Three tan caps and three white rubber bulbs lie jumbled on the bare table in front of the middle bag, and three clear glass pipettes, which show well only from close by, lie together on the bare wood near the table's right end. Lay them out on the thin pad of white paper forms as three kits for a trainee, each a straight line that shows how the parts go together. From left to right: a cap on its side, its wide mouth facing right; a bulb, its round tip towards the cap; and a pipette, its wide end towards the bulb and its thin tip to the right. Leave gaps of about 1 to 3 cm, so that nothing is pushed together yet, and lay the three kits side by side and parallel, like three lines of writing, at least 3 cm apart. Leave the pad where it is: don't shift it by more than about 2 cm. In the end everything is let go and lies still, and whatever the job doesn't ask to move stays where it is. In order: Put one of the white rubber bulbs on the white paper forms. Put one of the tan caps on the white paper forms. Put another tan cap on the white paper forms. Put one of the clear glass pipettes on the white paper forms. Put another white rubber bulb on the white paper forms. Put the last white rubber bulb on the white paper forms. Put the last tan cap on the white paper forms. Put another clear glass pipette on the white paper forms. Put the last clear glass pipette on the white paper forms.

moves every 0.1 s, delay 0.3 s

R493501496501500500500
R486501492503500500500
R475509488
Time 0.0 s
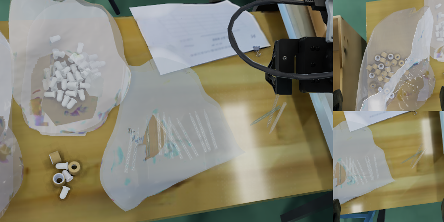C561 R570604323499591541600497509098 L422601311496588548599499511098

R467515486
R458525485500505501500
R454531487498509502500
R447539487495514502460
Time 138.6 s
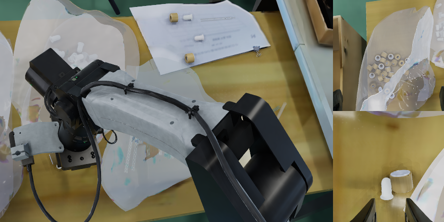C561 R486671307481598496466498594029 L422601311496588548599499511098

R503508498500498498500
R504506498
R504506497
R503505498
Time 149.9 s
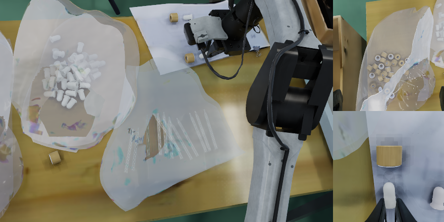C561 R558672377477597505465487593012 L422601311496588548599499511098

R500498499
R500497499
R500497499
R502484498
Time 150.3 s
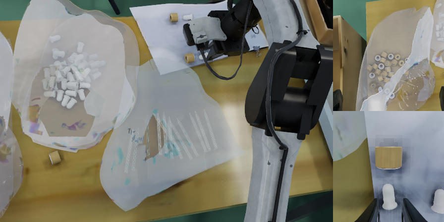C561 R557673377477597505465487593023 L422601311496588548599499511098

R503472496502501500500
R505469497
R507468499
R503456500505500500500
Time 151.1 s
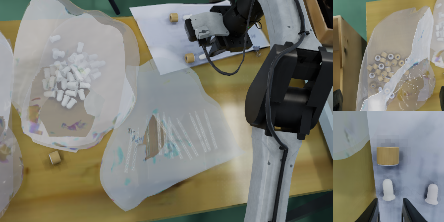C561 R557668377477597505465487593023 L422601311496588548599499511098

R479470475505499499500
R473474471506499497500
R470475470507499496500
R465478462507499494514
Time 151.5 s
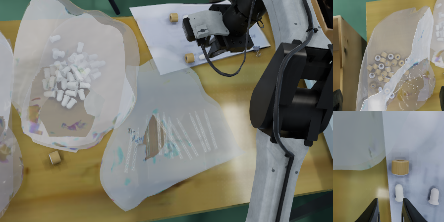C561 R554662369477597502465489593023 L422601311496588548599499511098

R461479458508500493514
R456481451507500493507
R451482449508500493500
R448485450507501493500
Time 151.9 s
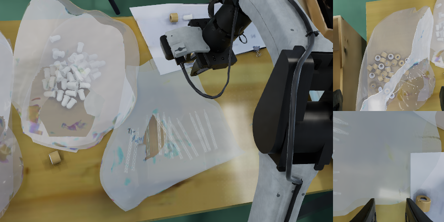C561 R542659354480598500461491591033 L422601311496588548599499511098

R445487452506502493500
R444491458504503492500
R445495462502504491500
R445498467502504491500
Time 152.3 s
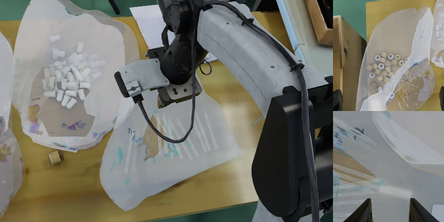C561 R524657333487599501454493589037 L422601311496588548599499511098

R444500471502505491500
R446503478502505493500
R451505482502505493500
R460507489503506496500
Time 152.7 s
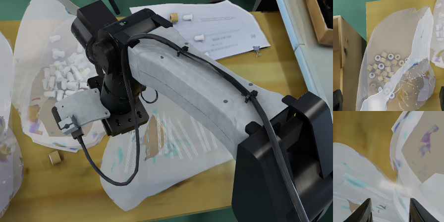C561 R503657318494600501450496586037 L422601311496588548599499511098

R466509495504505499500
R481514497503505499500
R491517499502504499500
R496511503503503499500
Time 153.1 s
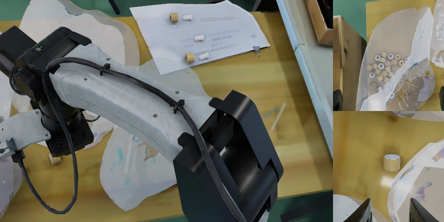C561 R485661309500600501450499586037 L422601311496588548599499511098

R499506504503502499500
R500502504
R501500504
R501500504
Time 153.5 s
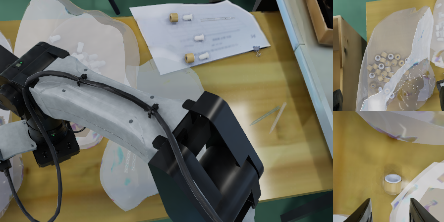C561 R481665307501600501452500588037 L422601311496588548599499511098

R501500503
R501500503
R501500503
R501500503
R501500503
R501500503
R501500502
hold
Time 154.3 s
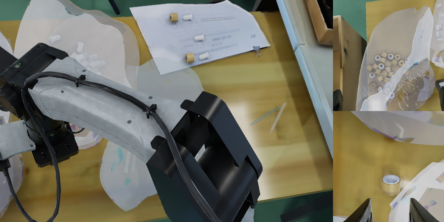C561 R481666308501600502453499588037 L422601311496588548599499511098

hold
hold
R499506498500500500493
R498512497500500500493
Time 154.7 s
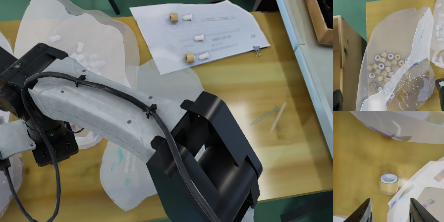C561 R481666308502600503453498588037 L422601311496588548599499511098

R496515496
R495513497
R495511500
R497509501
R498509501
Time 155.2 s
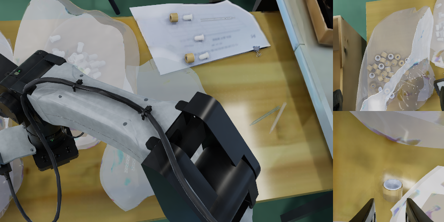C561 R481669307502600503453498588030 L422601311496588548599499511098

R499510501
R499511501
R499508501
R499505501
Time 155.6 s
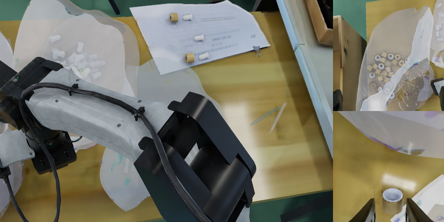C561 R480672307502600503453498588030 L422601311496588548599499511098

R499502501
hold
hold
hold
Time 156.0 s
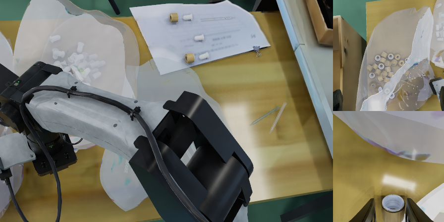C561 R480674307502600503453498588030 L422601311496588548599499511098

hold
R501501500499500500485
R500500500499500500485
R500500500499500500492
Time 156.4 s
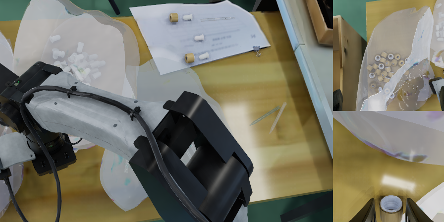C561 R480674307501600504453497588030 L422601311496588548599499511098

R500500500499500500495
R500500500499500500495
R500500500499500500495
R499483501500500501505
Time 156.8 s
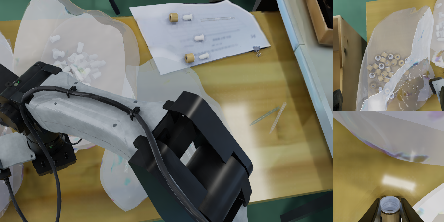C561 R480674307501600504453498588020 L422601311496588548599499511098

R498466501501500503500
R502451506501503503500
R508439510502506503500
R518433512503517504500
R528432513503526504500
R539444512503537503500
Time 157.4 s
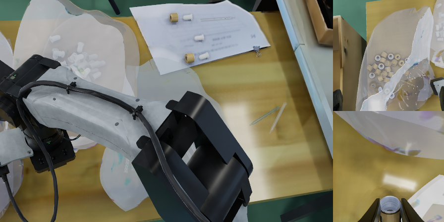C561 R480669308502600503453499588020 L422601311496588548599499511098

R544456512502544501500
R547465514502549502500
R549471515502551502500
R546475521504552504500
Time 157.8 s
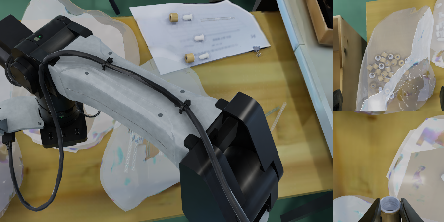C561 R487654313501600504477496597020 L422601311496588548599499511098

R541475527507552506500
R537477531507552508500
R535478534507552509500
R532485538506552509500
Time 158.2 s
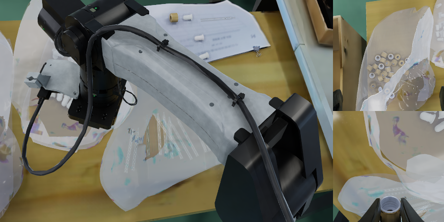C561 R501648319502600504527496596020 L422601311496588548599499511098

R529490540505552509500
R528491542505551509500
R526492545506551509500
R525496547505551510500
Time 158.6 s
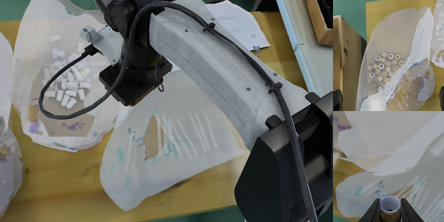C561 R513646330501600505572496569020 L422601311496588548599499511098

R525497547505551510500
R524498548505551511500
R524498549506552511500
R524498549506552511500
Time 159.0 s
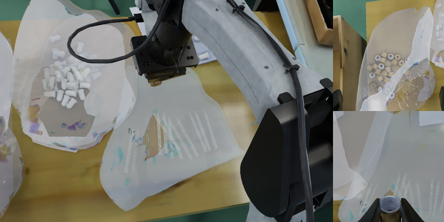C561 R523647343498600506597500524020 L422601311496588548599499511098

R524498550506552511500
R524499548504552510500
R525500544502552510500
R525502543502552511500
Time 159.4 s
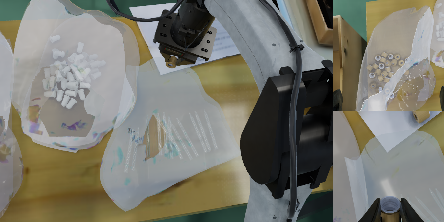C561 R532650357495599509596507473020 L422601311496588548599499511098

R525504542502552511500
R523509542502548511500
R520513543502545511500
R513517540503534509500
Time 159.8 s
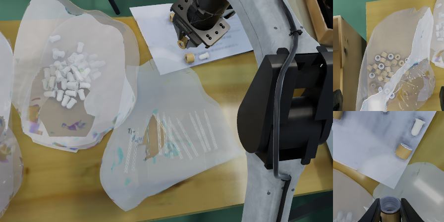C561 R540653372491599513569516430020 L422601311496588548599499511098

R507519537504524506500
R497519524503513503500
R490519513502506500500
R491508508503503499500
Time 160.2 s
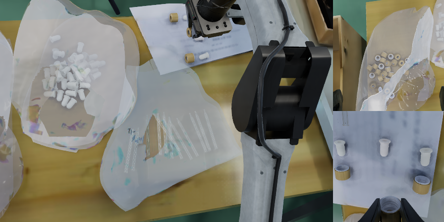C561 R546661384488598516534519408020 L422601311496588548599499511098

R493500507504501498500
R498497507504501498500
R502497506503501498500
R503497505503501498500
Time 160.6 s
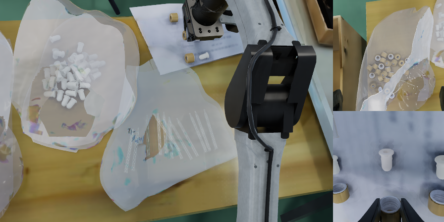C561 R545668387488598516526518405020 L422601311496588548599499511098

R503497505503501498500
R503497505503501498500
R503497505503501498500
R503496505503500498500
R503496504502500498500
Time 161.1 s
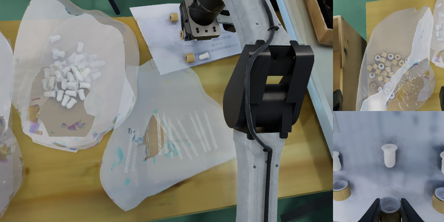C561 R544668387488598516526519405020 L422601311496588548599499511098

R503496504502500498500
R503496505503501498500
R503495505503501498500
R503495505503500498500
R503495505503500498500
R503495505503500498500
R503495505503501498500
R503495505503500498500
R503495505503500498500
R503495505503500498500
R503495505503501498500
R503495505503501498500
R503495504503500498500
R503495504502500498500
R503495504502500498500
R503495504502501498500
R503495504503501498500
R502497506503500498500
R501500507
R501503507
R501505506501500498500
R501505506
R501505505
R501503504
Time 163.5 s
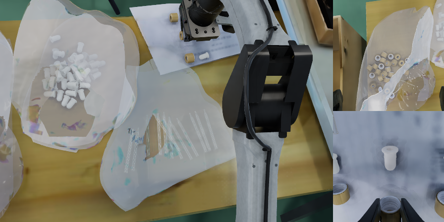C561 R544670388488598516526519405020 L422601311496588548599499511098

R501501505502500498500
R501499504502500498500
R501497505502500498500
R501496505502500498500
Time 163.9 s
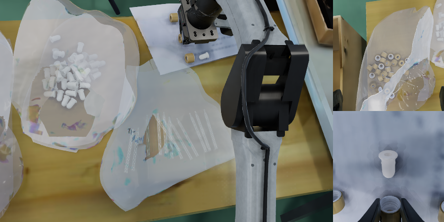C561 R544672388488598515526518405020 L422601311496588548599499511098

R501496505503500498500
R501496504503500498500
R501496503502500498500
R501496503502500498500
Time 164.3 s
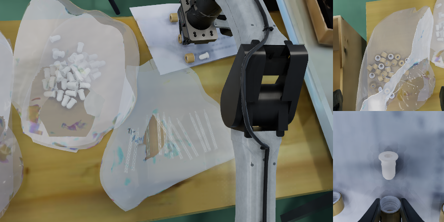C561 R544673388488598515526518405020 L422601311496588548599499511098

R501496503502500498500
R501496503502500498500
R501496503502500498500
R501495503502500498500
R501496503
R501496503
R501496503
R501496503
R501496503
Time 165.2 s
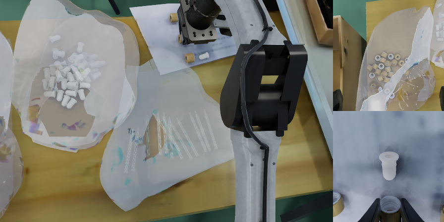C561 R544673388489598515526518405020 L422601311496588548599499511098

R501496503
R501496503
R501496503
R501496503
R501496503
R501496503
R501496503
R501496503
R501488502
R501480501503500499500
R501481500
R500485499
R499485499502500501514
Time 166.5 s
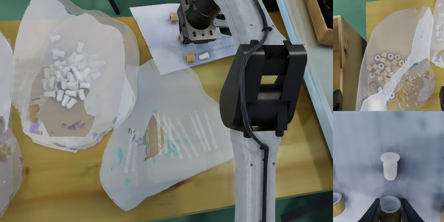C561 R544672389490598516526519405020 L422601311496588548599499511098

R499485498502500501514
R499485498502500501509
R499485498
R499484499
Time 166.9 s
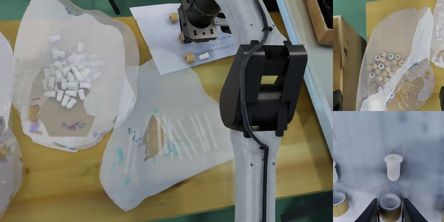C561 R545672389491598517526519405028 L422601311496588548599499511098

R498483499
R500478498
R501472496
R503461497504500501500
R505451499505501502500
R508455494503500502500
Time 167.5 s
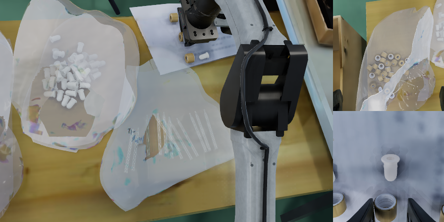C561 R545672389491598517526518405033 L422601311496588548599499511098

R510461489501500503500
R514467482500499503500
R518470479501498502500
R526474470499494501489
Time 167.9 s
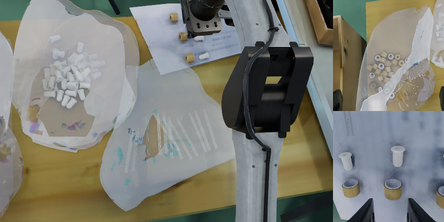C561 R545664389491598520526521406033 L422601311496588548599499511098

R531475466499491500489
R541478458498488498494
R549482451497485496500
R554486444496482495500
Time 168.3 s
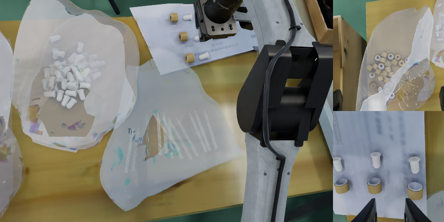C561 R552659381492598516527517405025 L422601311496588548599499511098

R557489441495480495500
R553494444495480495500
R549498448495480496500
R539502456496482497500
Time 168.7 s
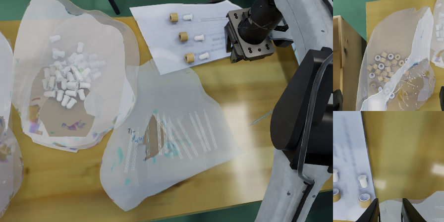C561 R568656365494600508537509408022 L422601311496588548599499511098

R532505462497483498500
R522510471498487498500
R516513478500490499500
R504518488500492500500
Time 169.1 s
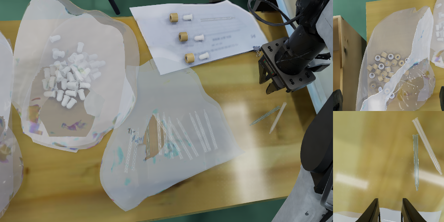C561 R585658349498600500550501413022 L422601311496588548599499511098

R496521495500494501500
R494513500501496501500
R496507500
R496504499
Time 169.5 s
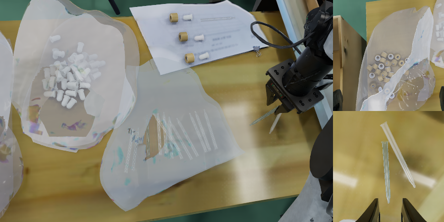C561 R590665342499600496556497417022 L422601311496588548599499511098

R496503497
R496503496
R496503495
R496503495
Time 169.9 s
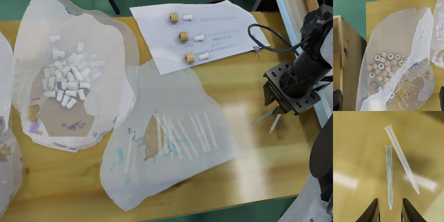C561 R590666343500600498557499418022 L422601311496588548599499511098

R496503495
R496503495
R496503495
R496503495
R496503495
R496503495
R496503495
R496503496
R496502497
R497501498
R497501498
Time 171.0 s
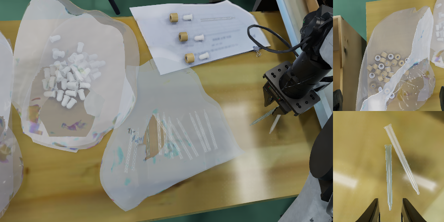C561 R590667343500600498558498418022 L422601311496588548599499511098

R497500498
R497500499
R497500499
R497500499
R498500499
R498500499
R497500499
R496507499
R495512499
R494516500
R495514502
R497513503
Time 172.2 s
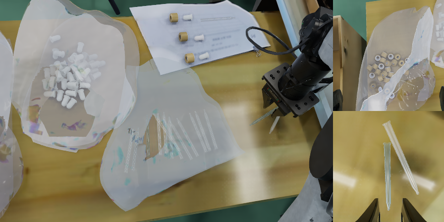C561 R589668342500600497558498419022 L422601311496588548599499511098

R498512502
R498512502
R498513501
R498513501
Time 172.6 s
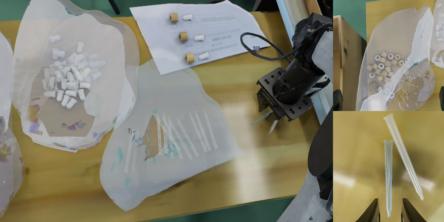C561 R588671342500600497559498419022 L422601311496588548599499511098

R498510501
R498507502
R498504502
R498503501
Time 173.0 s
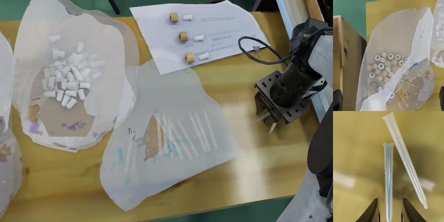C561 R588674342500600497559498419022 L422601311496588548599499511098

R498503500
R498503500
R498503500
R498503500
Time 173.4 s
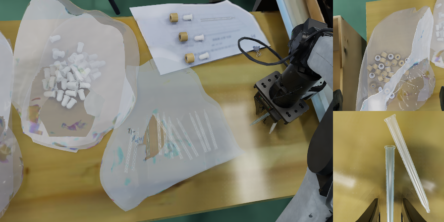C561 R588675342500600497559498419022 L422601311496588548599499511098

R498503500
R498503500
R498503500
R498502500
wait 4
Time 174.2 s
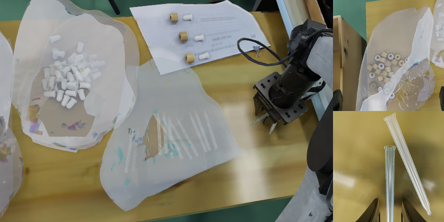C561 R588676342499600497559498419022 L422601311496588548599499511098

hold
R499502500
R499502500
hold
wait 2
